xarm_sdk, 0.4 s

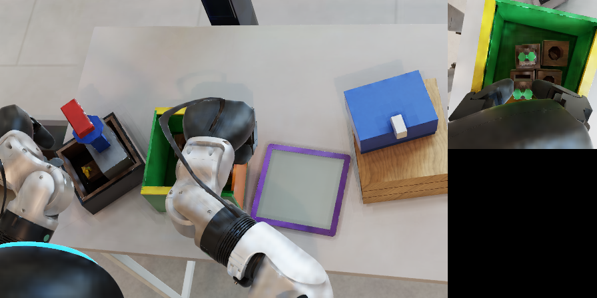R 342 41 67, -11 24 -96, 97 23 -6, 21, tips -20 75 128, -21 101 123, -51 43 53. L 326 261 106, 15 -22 -96, 78 62 -2, 26, tips 20 64 126, 15 91 124, 47 33 51. Camera 1 -199 854, 40 25 -88, 12 -97 -23
right.set_servo_cartesian([341.9, 41.4, 66.9, -176.5, -15.2, 102.1])
right.set_gripper_position(181)
right.move_thumb(-19.9, 74.5, 127.8)
right.move_index(-20.7, 101.3, 122.8)
right.move_middle(-50.7, 42.6, 53.3)
left.set_servo_cartesian([325.6, 260.8, 105.9, -178.7, 15.2, 128.7])
left.set_gripper_position(226)
left.move_thumb(19.7, 63.9, 126.1)
left.move_index(15.2, 91.4, 123.9)
left.move_middle(47.1, 33.2, 50.7)

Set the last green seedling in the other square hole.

right.set_servo_cartesian([340.9, 42.8, 64.6, -176.6, -15.2, 102.4])
right.set_gripper_position(150)
right.move_thumb(-19.9, 74.4, 127.9)
left.set_servo_cartesian([325.4, 260.9, 105.9, -178.8, 15.1, 128.7])
left.set_gripper_position(274)
left.move_thumb(19.7, 64.1, 126.1)
left.move_index(15.3, 91.6, 124.0)
